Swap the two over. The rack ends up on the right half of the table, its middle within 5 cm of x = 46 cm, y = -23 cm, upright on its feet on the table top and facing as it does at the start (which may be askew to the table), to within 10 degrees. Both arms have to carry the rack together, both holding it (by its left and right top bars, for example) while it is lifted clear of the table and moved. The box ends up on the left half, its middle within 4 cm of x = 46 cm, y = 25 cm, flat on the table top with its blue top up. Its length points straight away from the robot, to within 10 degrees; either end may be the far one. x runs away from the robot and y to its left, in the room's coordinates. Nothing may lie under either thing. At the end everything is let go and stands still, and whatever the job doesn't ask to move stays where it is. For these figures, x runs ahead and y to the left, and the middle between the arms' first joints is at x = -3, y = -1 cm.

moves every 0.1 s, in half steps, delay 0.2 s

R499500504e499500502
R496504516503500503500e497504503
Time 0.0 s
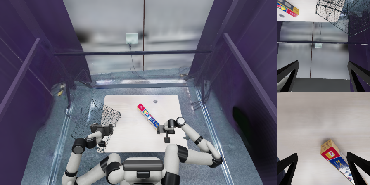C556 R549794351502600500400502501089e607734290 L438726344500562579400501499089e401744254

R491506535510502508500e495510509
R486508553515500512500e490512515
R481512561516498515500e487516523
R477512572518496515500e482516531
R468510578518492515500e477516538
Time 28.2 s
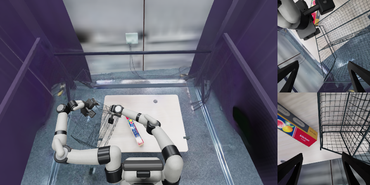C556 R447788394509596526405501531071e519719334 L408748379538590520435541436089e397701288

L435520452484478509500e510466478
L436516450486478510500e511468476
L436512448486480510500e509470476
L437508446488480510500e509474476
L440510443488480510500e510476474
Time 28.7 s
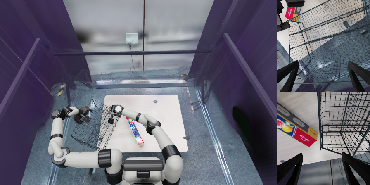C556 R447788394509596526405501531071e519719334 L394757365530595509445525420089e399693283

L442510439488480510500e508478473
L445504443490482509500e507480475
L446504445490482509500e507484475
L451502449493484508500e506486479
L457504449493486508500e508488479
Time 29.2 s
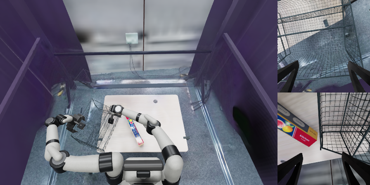C556 R447788394509596526405501531071e519719334 L381762350523597500457510410089e401689278

L460502453493488508500e507488481
L467496464495490507500e505490482
L471494470498490506500e504492484
L475498471496490505500e505494487
L478496479499492504500e504496491
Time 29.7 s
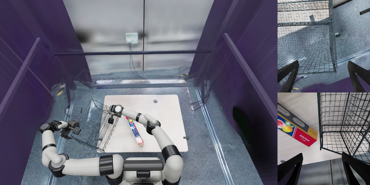C556 R447788394509596526405501531071e519719334 L374764338519598495464502407089e402687274

L487492495e502496494
L492494499e501498496
L496494500
L496496500
hold
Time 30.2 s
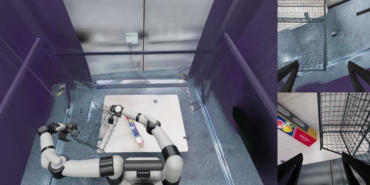C556 R447788394509596526405501531071e519719334 L371764336518598494468501405089e403687273

hold
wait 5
R501512498500500500477 L498512499499500502460
R501522496500500500477 L498524499499500502460
R501528496500500500486 L503532499498500499474
R503530499 L503536497496500499495
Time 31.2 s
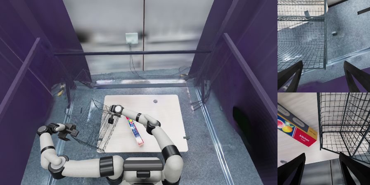C556 R447790393509596526405501531046e519719334 L370765336516599496468502405054e403687273

R502526501 L502538494
R502524501 L502534494
R500522500 L501532496
R502516501 L501526496
R502514501 L503526497
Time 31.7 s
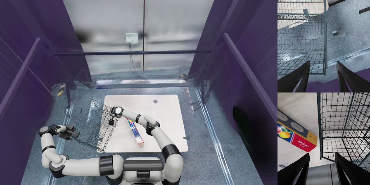C556 R447795393509596525405501531046e518721334 L370770336517599496468502405048e402688274

R501514503 L503526497
R501518503 L501528496
R501516503 L501526496
R502514501 L503524497
R500512500 L503522497
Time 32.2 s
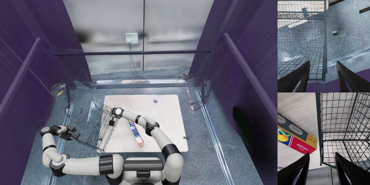C556 R447798393509596525405501531046e517723334 L370773335517599496468502405048e402689275

R502514501 L504522495
R501512503 L503522497
R501512503 L503522497
R500512500 L503522497
R500512500 L503522497
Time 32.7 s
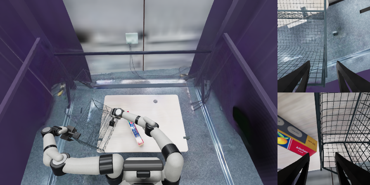C556 R447801393509596526405501532046e516724333 L370776335517599496468502405048e402690276

R500512500 L501524496
R501512503 L504524495
R501512503 L504522495
R500512500 L504520495
R500508500 L505518498
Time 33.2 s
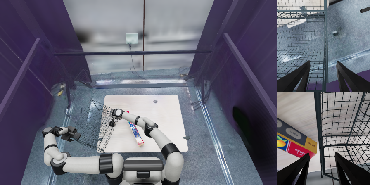C556 R447803393509596526405500532046e515725333 L369778335517599496468502405048e402690277

R498504499 L503514497
L503512497
L503512497
L503512497
L503510497
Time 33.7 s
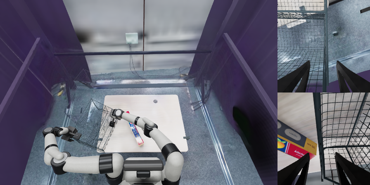C556 R447804393509596526405500532046e515726333 L370779335517599496468501405048e401691277

L501504498
hold
hold
hold
R500500500500500500460 L500500500500500500460
R500500500500500500460 L500500500500498500460
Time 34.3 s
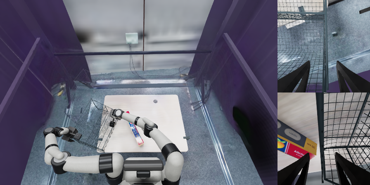C556 R447805393509596526405501532046e515726333 L370781335517598495468501405048e401691278

R500500500500500500466 L499500497500498500466
R501500498500500500487 L500500500500500500487
hold
hold
hold
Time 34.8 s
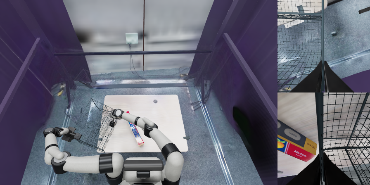C556 R447805393509596526405500532004e515725333 L370781335516598494469500405003e401691278

R498472499 L502472501
R498444499 L502444501
R504410501 L505406504
R504384506 L506376513508500501497
R514412514 L516404519510502502497
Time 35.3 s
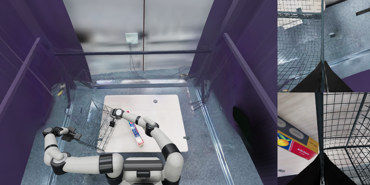C556 R448800392510597524405502531003e518724334 L370777333517598491469497405004e402690276

R523454513 L524446520508502501497
R531484510 L529474513
R531484508 L533476515
R530478511 L530470516506500500498
R526478510 L529470513506500500498
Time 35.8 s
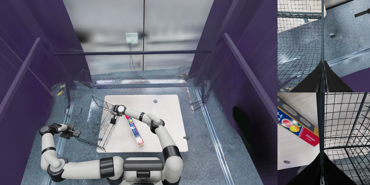C556 R453788393510596525405502531004e526718336 L375765334517598492469498405004e403685269

R526480510e523474500 L529472513
R521482508e515474499 L524474511
R518482509 L524476511
R520484510 L525478512
R524486509 L531482514
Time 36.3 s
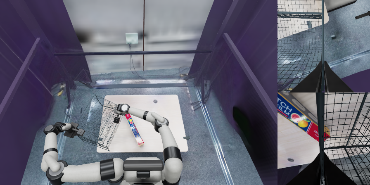C556 R460786394510596524405502531004e532715337 L382763335518598493468498405003e404684266

R526488510 L531482514
R526488510 L529480513
R526486510 L529480513
R526488510 L531482514
R524488509 L529482513
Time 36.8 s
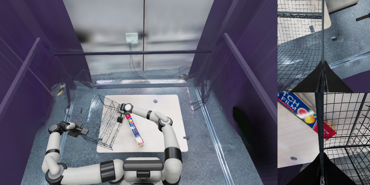C556 R467786395511596525405502531003e538713337 L389762336518598493469498405003e405683263

R522488509 L528482511
R522486509 L528482511
R526486510 L530482511
R527486508 L530482511
R527486508 L530482511
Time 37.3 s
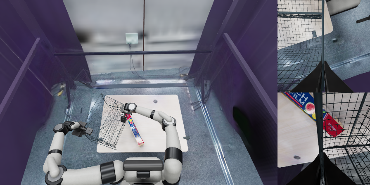C556 R474786396511596525405502532003e543712337 L396762337518598492469498405003e405683261

R526486510 L530482511
R526486510 L529482513
R524486509 L527482513
R524488509 L528484511
R526486510 L530484511
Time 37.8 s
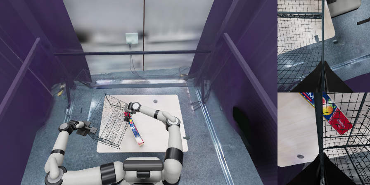C556 R482786397510596525405502532003e549711336 L404762338518598492469498405003e406683260

R528486511 L532484512
R528484511 L532484512
R530486511 L532484512
R530486511 L532484512
R530486511 L531484514
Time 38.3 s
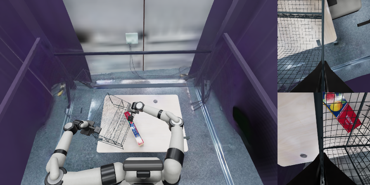C556 R488786397510596525405502532003e554710335 L410762339517598492469498405003e406682259

R529486513 L529484513
R529486513 L529484513
R530486511 L529484513
R532484512 L531484514
R534484513 L533484515
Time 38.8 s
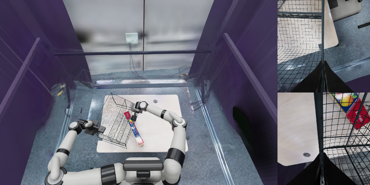C556 R495786398510596525405502531003e558709333 L417762340517598492469498405003e406682259

R534486513 L533484515
R532486512 L531484514
R532486512 L532484512
R530484511 L529484513
R530484511 L531484514
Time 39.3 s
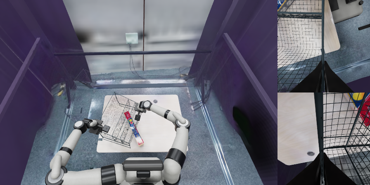C556 R502786399510596524405502531003e562707332 L424762341517598492469498405003e406682260

R532486512 L531484514
R531486514 L532484512
R531484514 L532484512
R531484514 L533484515
R533484515 L533484515
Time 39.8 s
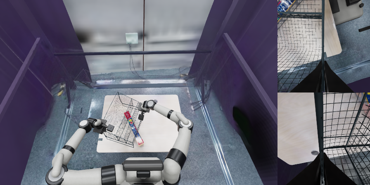C556 R509786400510597524405502531003e566706330 L432762342517598492469498405003e406682262

R533484515 L533486515
R528482515 L531486514
R530484516 L531484514
R530484516 L531484514
R533482515 L534484513
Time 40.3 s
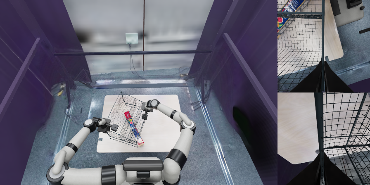C556 R517786401510597524405502532003e569705328 L439762343517598492469498405003e406681265

R532482517 L536484514
R532482517 L535484515506500502498
R530482516 L533484515506500502498
R532480517 L533482515506502500498
R528480517 L530482516506502500498
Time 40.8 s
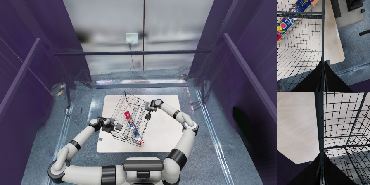C556 R524787402510597523405502531003e572705327 L446762344517598492469497405003e407681268

R528480517 L532482517506502500498
R530480518 L535482515506500500498
R532482517 L536482514506500500498
R530482516 L535482515506502500498
R530482516 L532482517506502500498
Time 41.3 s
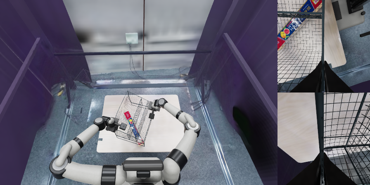C556 R532787403510597523405502531003e575704325 L454762345517598491469497405003e407681273

R530482516 L535482515506502500498
R530484516 L536484514506500500498
R528484515 L534484513506500502498
R528486515 L533484515506502502498
R531486514 L533484515506502500498
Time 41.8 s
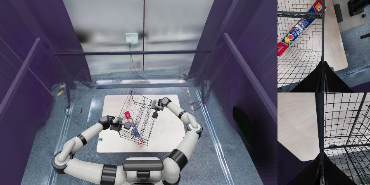C556 R538786404510597524405502531003e577703324 L460762346517598492469497405003e408680277

R531484514 L536484514506502500498
R532486512 L536484512
R532488512 L536484514
R532488512 L534486513
R532488512 L534486513
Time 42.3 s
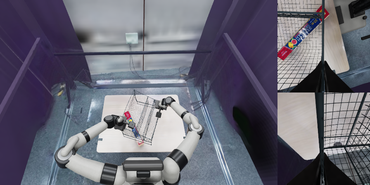C556 R546786406510597524405502531003e578703323 L468762348517598492469497405003e410680283

R530488511 L532486512
R530488511 L534488511
R532490512 L536488512
R534490511 L536488512
R534490511 L536490512
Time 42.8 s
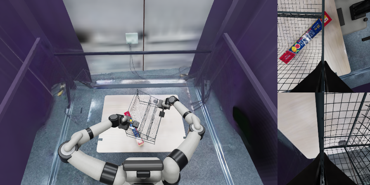C556 R553786407509597524405501531003e580703322 L475761349517598492469498405003e412679289

R534490511 L536490512
R534490511 L536490512
R535490509 L537490510
R532490510 L534492511
R532488510 L534492513
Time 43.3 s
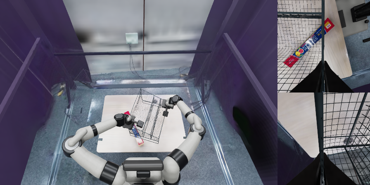C556 R559786408509597524405501531003e580704322 L482761349516598493469498405003e415679295

R532488510 L534492511
R532488510 L534490511
R532490510 L534492511
R534490511 L536492512
R534490511 L536492512
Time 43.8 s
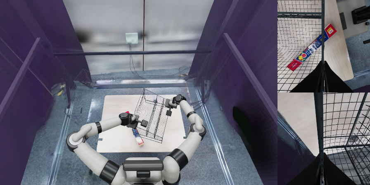C556 R567785409509596525405501531003e581704322 L490761351516598493469498405003e419680301

R532490510 L534492511
R531490510 L531492510
R532490510 L531494510
R534490511 L532492510
R534490511 L532494510
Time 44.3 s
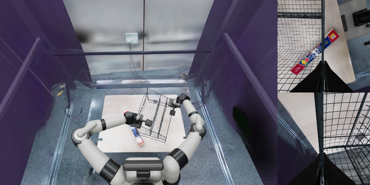C556 R575785410509597525405501531003e581705322 L497761352516598493468499405004e423681307

R533492508 L533494508
R533492508 L533494508
R535492509 L533494508
R534490511 L532494510
R531492510 L531494510
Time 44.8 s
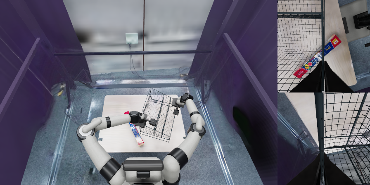C556 R582785411509596525405501531003e580706323 L504761353516598493468499405004e427681312

R529498507 L528500506
R527504508 L528506506
R529508507 L528508506
R529510507 L529510507
R529508507 L529510507
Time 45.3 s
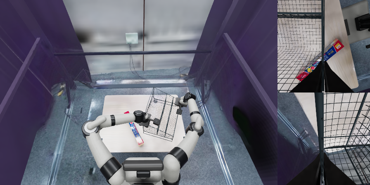C556 R588786412509596525405501531003e579709325 L511762354516598494468499405004e432683317

R529510507 L529510507
R529510507 L528510504
R518504505 L518504503
R508512501 L508510501
R503516503 L504518501
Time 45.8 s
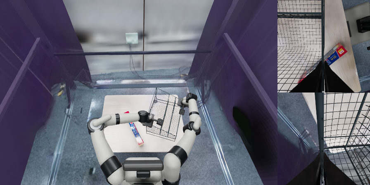C556 R594790414509596525405501531003e577713328 L517766355516598494468500405004e437686322

R506522502 L503524503
R502520505 L502522505
R503514508 L502518507
R505510508 L503516510
R503508508 L501516509
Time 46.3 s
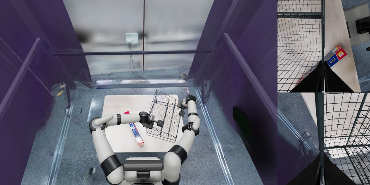C556 R595796412509597523405502531003e576717329 L518771354517598492469498405004e438689324

R503508508 L502514507
R503506510 L501512509
R503504508 L501510509
R504502506 L502506507
R503500508 L502506507
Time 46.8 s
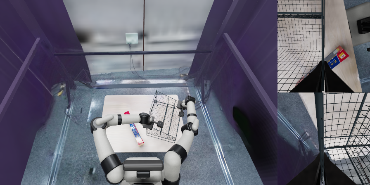C556 R595800413509597524405501531003e576719329 L518775354516598493469498405004e439692325

R503500508 L502506507
R504504506 L502508507
R503506503 L500508506
R504508501 L500508504
R504508501 L501510503
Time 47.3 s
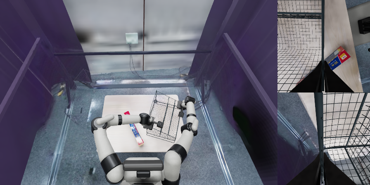C556 R595801414509596525405501531003e575721330 L518777355516598494469499405003e439693326

R503506503 L501512503
R504508501 L501512503
R503510499 L499512502
R503512499 L500512500
R503510499 L500510500
